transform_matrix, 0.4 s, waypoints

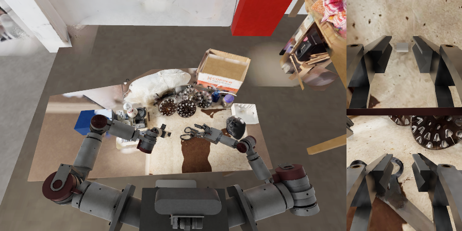R 428 -113 59, 52 66 -54, 79 -62 0, 27. L 405 89 33, 35 -14 -93, -37 -93 0, 29. Camera -2 38 1191, 42 0 -91, 0 -100 1
right matrix: 0.331 0.786 0.522 0.428 0.422 -0.618 0.663 -0.113 0.844 0.001 -0.536 0.059; gripper: 0.027
left matrix: 0.862 -0.372 0.345 0.405 -0.344 -0.928 -0.142 0.089 0.373 0.004 -0.928 0.033; gripper: 0.029

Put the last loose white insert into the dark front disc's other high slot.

right matrix: 0.331 0.787 0.521 0.428 0.421 -0.617 0.664 -0.113 0.844 0.000 -0.536 0.059
left matrix: 0.912 -0.378 0.160 0.404 -0.371 -0.926 -0.074 0.086 0.176 0.008 -0.984 0.032; gripper: 0.030
